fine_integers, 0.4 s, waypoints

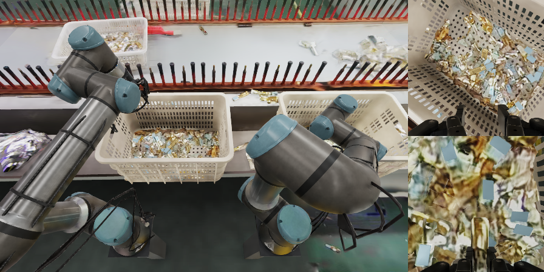R 352 -467 116, -2 12 -99, -99 16 3, 19. L 403 238 371, 14 -21 -97, -53 81 -25, 45. Camera -152 -1 977, 56 0 -83, -1 -100 0
35239,-46654,11563,-19887,23396,1570,1924,40326,23790,37095,-8754,29125,-3680,4520

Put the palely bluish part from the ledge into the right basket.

34361,-46786,9293,-20204,23169,1521,4491,40329,23788,37089,-8743,29114,-3703,4491
